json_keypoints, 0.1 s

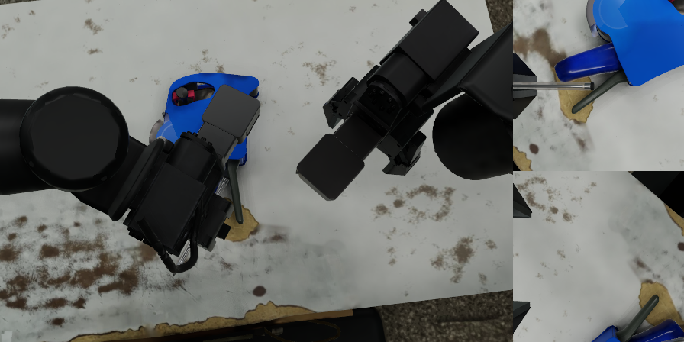R 333 -133 136, -2 2 -100, 76 65 0, 78. L 263 80 99, 0 -1 -100, -57 -82 1, 7. Camera 156 22 758, 24 -3 -97, -13 -99 0
{"right": {"points": [335.2, -136.2, 255.8, 295.6, -165.3, 135.8, 370.6, -101.6, 136.0]}, "left": {"points": [262.8, 80.9, 219.3, 254.8, 68.7, 99.4, 270.4, 91.2, 99.2]}}

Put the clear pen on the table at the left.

{"right": {"points": [328.2, -98.2, 255.2, 294.5, -133.5, 135.2, 362.8, -63.8, 135.2]}, "left": {"points": [279.5, 108.1, 219.3, 274.2, 99.3, 99.3, 285.4, 115.8, 99.2]}}
